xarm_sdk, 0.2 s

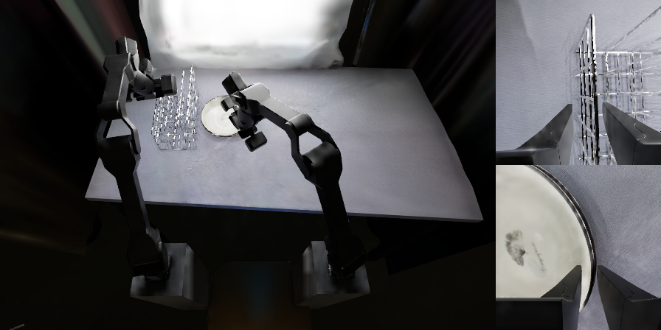R 430 25 49, 27 18 -95, -80 -51 -32, 13. L 549 306 89, 40 -13 -91, 3 -99 16, 23. Camera -147 -9 850, 48 1 -88, -1 -100 -2
right.set_servo_cartesian([430.0, 24.5, 48.5, -161.2, 0.1, -57.2])
right.set_gripper_position(126)
left.set_servo_cartesian([549.1, 305.8, 89.1, 170.1, -23.2, 5.8])
left.set_gripper_position(229)

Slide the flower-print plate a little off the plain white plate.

right.set_servo_cartesian([431.4, 24.5, 45.4, -161.3, 0.2, -56.8])
right.set_gripper_position(114)
left.set_servo_cartesian([526.2, 309.2, 131.0, 170.1, -23.8, 5.4])
left.set_gripper_position(270)
